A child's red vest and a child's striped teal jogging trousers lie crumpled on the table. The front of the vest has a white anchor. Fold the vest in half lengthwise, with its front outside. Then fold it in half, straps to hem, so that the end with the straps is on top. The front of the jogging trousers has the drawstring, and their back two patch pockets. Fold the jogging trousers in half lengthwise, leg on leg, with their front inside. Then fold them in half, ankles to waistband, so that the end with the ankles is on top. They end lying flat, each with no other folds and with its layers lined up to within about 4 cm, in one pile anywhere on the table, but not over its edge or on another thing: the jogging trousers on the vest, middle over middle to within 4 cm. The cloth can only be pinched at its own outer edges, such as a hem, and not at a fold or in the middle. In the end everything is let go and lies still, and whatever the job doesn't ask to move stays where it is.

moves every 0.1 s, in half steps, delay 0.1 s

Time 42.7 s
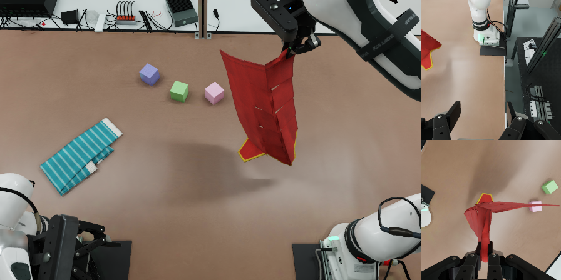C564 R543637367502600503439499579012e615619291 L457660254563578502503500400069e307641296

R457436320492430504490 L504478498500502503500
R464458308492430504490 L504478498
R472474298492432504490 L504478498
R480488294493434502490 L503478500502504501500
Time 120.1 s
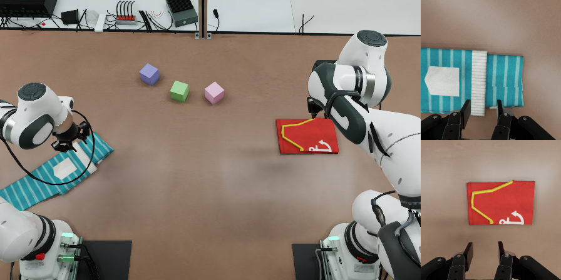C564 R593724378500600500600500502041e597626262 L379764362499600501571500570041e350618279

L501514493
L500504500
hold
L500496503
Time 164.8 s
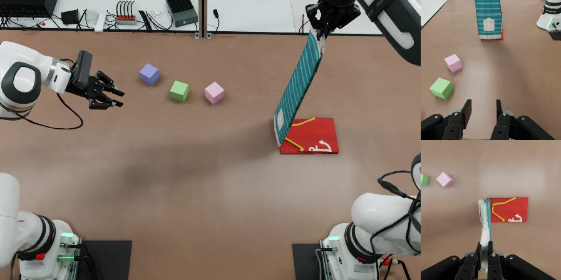C564 R574653397501600498600499502012e614620295 L426718387576565502502500400039e313635293

R572554483506502502490
R572556483506502502490
R572558486507500503490
R589576484506500505490
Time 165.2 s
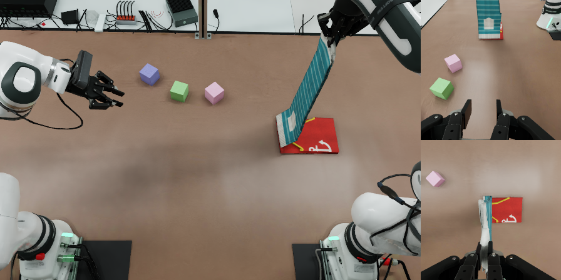C564 R584660397502600497600498502012e613619288 L426718387576565502502500400039e313635293

R607592481506500505490
R624606479506502505490
R632612475506502505490
R634614474509502505490
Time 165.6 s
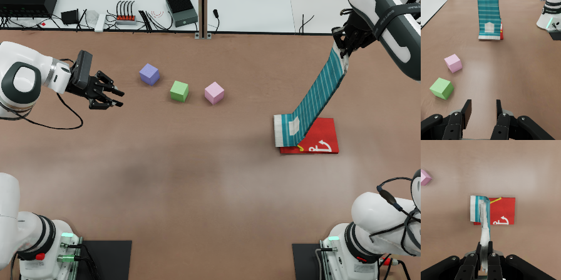C564 R600673397503600496600498502012e613619283 L426718387576565502502500400039e313635293

R632612473509502505490
R631610471509502505490
R631606471509502505490
R634604474509502505490
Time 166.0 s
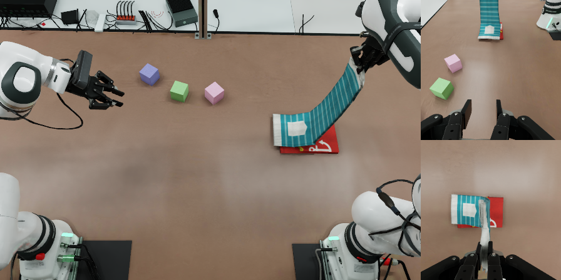C564 R619690396502600496600498502012e613619280 L426718387576565502502500400039e313635293

R637602473509502505490
R638600475509502502490
R637598476507502501490
R620586481507500501490
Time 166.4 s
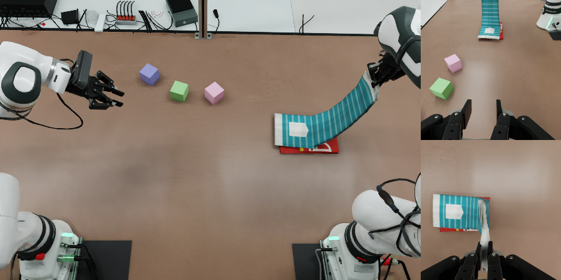C564 R640706394500600498600500501012e615619281 L426718387576565502502500400039e313635293

R607578485
R581558488
R563542489
R542524490
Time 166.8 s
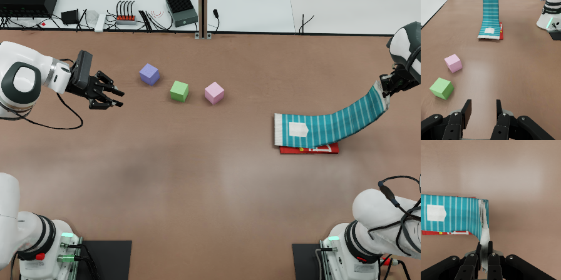C564 R650714394499600498600501501012e617618283 L426718387576565502502500400039e313635293

R529512490
R523506488505500497490
R523504488505500497490
R520504485
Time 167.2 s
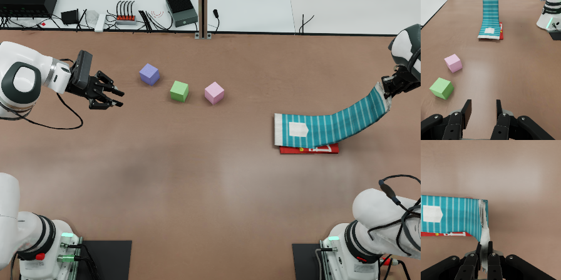C564 R652716394499600499600501501012e618618284 L426718387576565502502500400039e313635293

R514502486
R506496487
R499494492
R497494495
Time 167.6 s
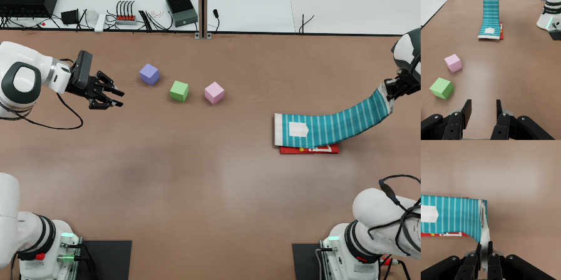C564 R654716393500600500600500501012e617618283 L426718387576565502502500400039e313635293

R496496499
R496500502
R496502505
R496504505
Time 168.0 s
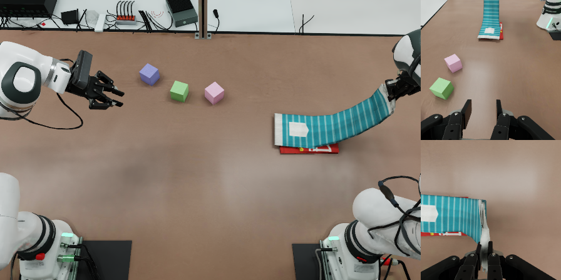C564 R653716392501600500600499501012e616619281 L426718387576565502502500400039e313635293

R496504505
R496502505
R496502505
R496502505
R496502505
R496502505
R496502505
R496502505
R496502505
R496502505
R499500504
R499498504
R499498504
R499496504
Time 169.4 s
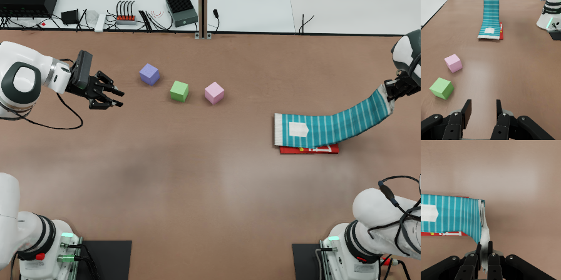C564 R653716392500600500600500501012e616619282 L426718387576565502502500400039e313635293

R499496504
R489496504
R479498504
R448500504
R421500506
R393498506
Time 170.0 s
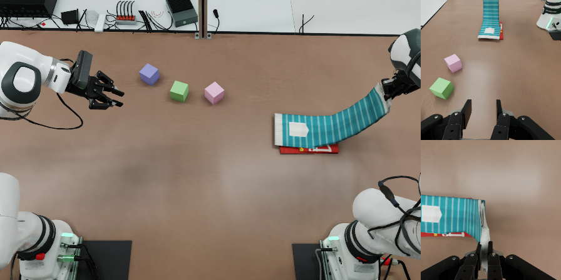C564 R648716394499600501600501502012e616619282 L426718387576565502502500400039e313635293

R377498504
R369502497
R370506493500506497490
R375520490501508498490
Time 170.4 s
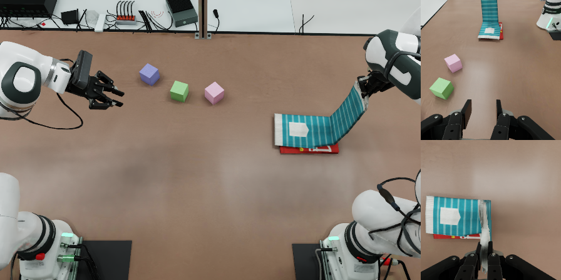C564 R627718396499600499600501503012e614619281 L426718387576565502502500400039e313635293

R380532486502508497490
R389550485502508497490
R394568485500508497490
R400584487500510497490
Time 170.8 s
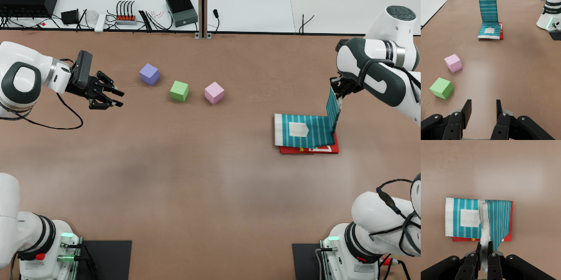C564 R607723396499600500600501501012e612619282 L426718387576565502502500400039e313635293

R405596491498510499490
R411606493500508500490
R418612493500508500490
R427618492498508499490
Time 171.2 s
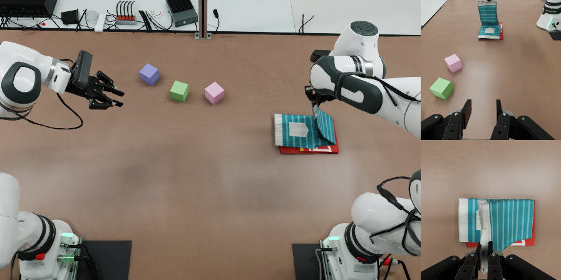C564 R591736396498600501600502497012e613619289 L426718387576565502502500400039e313635293

R437622493498506496490
R444628493499506494490
R447632496498504496490
R454632494
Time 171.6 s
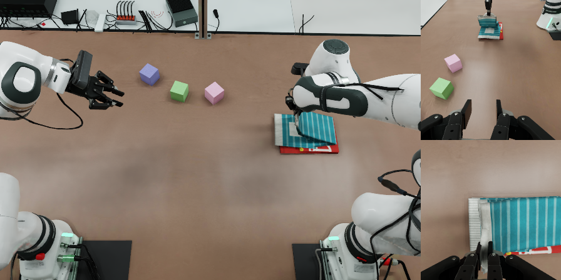C564 R579755395499600501600501493012e618622305 L426718387576565502502500400039e313635293

R458628495498504499490
R468612495
R477594497
R489566501e501530560
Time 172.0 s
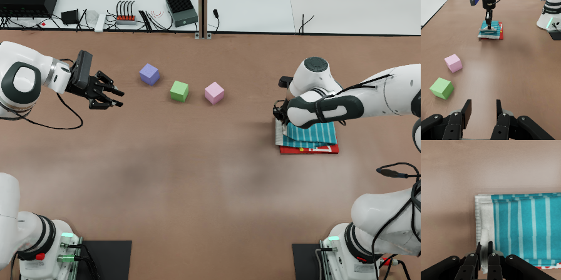C564 R573772394497600500600503491012e622626319 L426718387576565502502500400039e313635293

R496544505e493520538
R503522505502500494490
R507508503503500493490
R509500502503498493529
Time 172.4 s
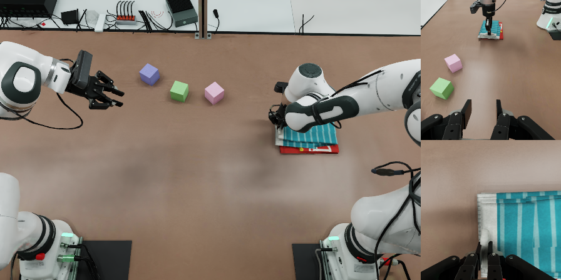C564 R572776395497600499599503490012e623629325 L426718387576565502502500400039e313635293

R512500502503498493529
R513500500503498493529
R514502498503498493517
R512502497502498494505
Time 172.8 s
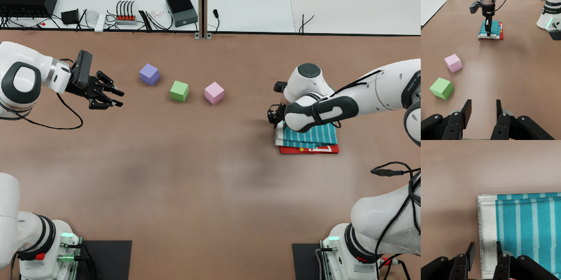C564 R572776395498600500600502491041e622629325 L426718387576565502502500400039e313635293

R508500496
R507500495
R505498494
R505498494
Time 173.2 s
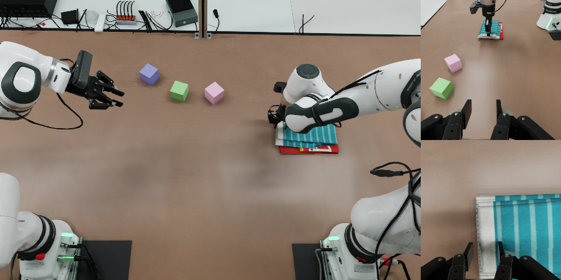C564 R572776395499600500600501491040e622629324 L426718387576565502502500400039e313635293

R505498494
R505498494
R504498495
R504484495
R502472497
R505432497
R505398494
R512358484
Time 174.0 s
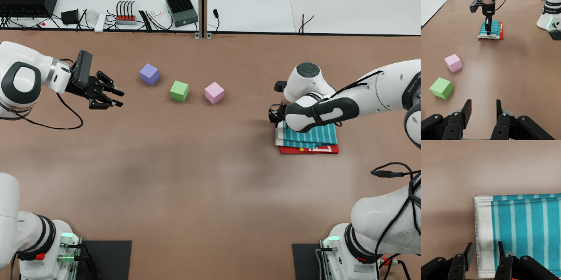C564 R573771395500600500600500491040e621627319 L426718387576565502502500400039e313635293

R523332478
R543326463
R557328451
R567348441
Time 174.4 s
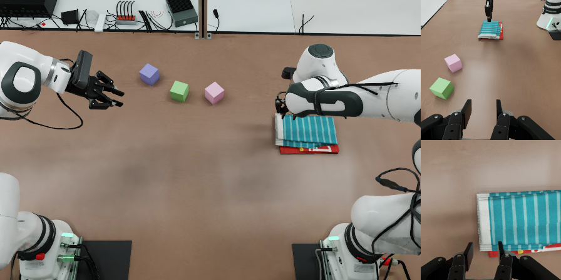C564 R577747392500600498600500490040e615621298 L426718387576565502502500400039e313635293

R573366438
R563394443505498504500
R550414450502498507500
R527442463501496508500
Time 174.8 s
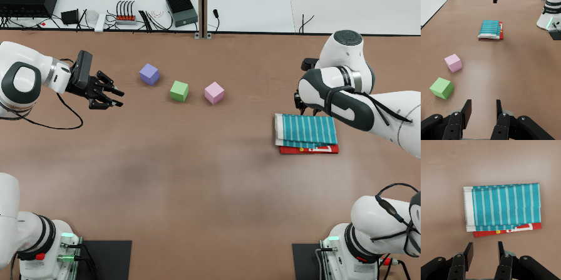C564 R589728384504600500599496489040e610620275 L426718387576565502502500400039e313635293

R511462473501496508500
R496482486501496511500
R488492493500494510500
R485498496500494510500
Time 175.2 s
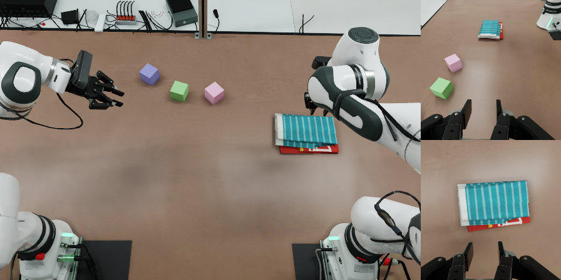C564 R592724381504600500599496489040e609621268 L426718387576565502502500400039e313635293

R484498497500494510500
R484498497500494510500
R484496497500494510500
R488496498501496508500
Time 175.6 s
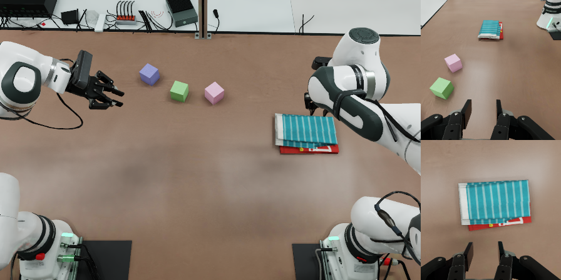C564 R591724381502600500600498490040e609621267 L426718387576565502502500400039e313635293

R493496499501498506500
R496498499
hold
hold
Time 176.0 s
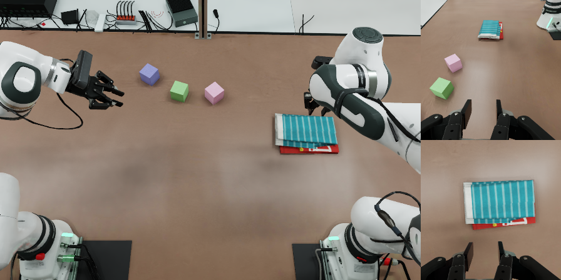C564 R590724381500600500600500491040e609621267 L426718387576565502502500400039e313635293

hold
hold
hold
hold
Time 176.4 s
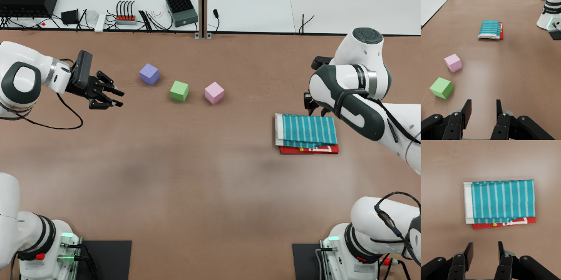C564 R590724381500600500600500491040e609622267 L426718387576565502502500400039e313635293

hold
hold
hold
hold
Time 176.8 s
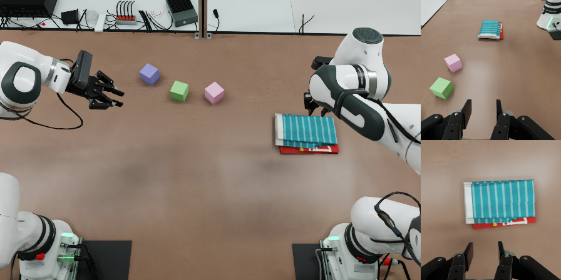C564 R590724381500600500600500491040e609622267 L426718387576565502502500400039e313635293

hold
hold
hold
hold
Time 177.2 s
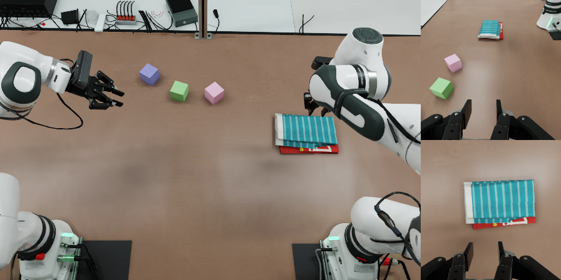C564 R590724381500600500600500491040e609622267 L426718387576565502502500400039e313635293

done
